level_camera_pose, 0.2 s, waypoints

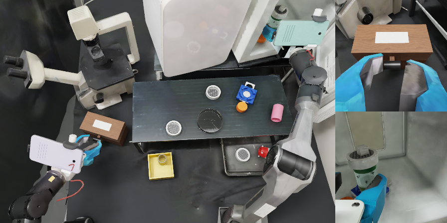R 384 611 610, -2 22 98, 100 3 1, 67. L -284 786 221, 23 63 75, 95 1 -30, 34. Camera 910, 0 92 40, 100 0 0
R596653403498522598600503501067 L429697305523563575595501470034

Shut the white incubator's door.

R595652394499521598600502501068
